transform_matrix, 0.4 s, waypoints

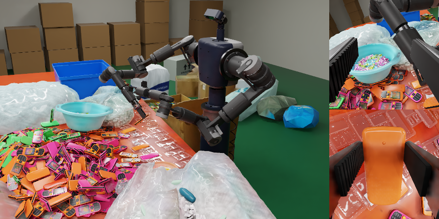R 436 -67 171, -44 52 -73, 41 84 35, 43. L 525 21 370, 25 -96 -11, -93 -20 -31, 57. Camera 946 1676 875, -32 -88 -34, -94 34 0
right matrix: -0.799 0.411 -0.438 0.436 0.149 0.842 0.518 -0.067 0.582 0.349 -0.735 0.171; gripper: 0.043
left matrix: -0.277 -0.928 0.248 0.525 -0.180 -0.204 -0.962 0.021 0.944 -0.311 -0.111 0.370; gripper: 0.057

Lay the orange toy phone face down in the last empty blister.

right matrix: -0.987 -0.106 -0.118 0.427 -0.115 0.991 0.070 -0.119 0.110 0.083 -0.991 0.072; gripper: 0.032
left matrix: -0.277 -0.928 0.248 0.525 -0.179 -0.204 -0.963 0.021 0.944 -0.311 -0.109 0.370; gripper: 0.059
